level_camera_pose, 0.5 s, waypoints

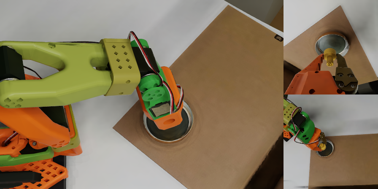R 35 493 222, 24 97 6, -27 0 96, 23. Camera 536, -1 89 45, 100 1 0
R509623305524597506473500596023

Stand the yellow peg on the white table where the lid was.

R496622329519596520427500568000
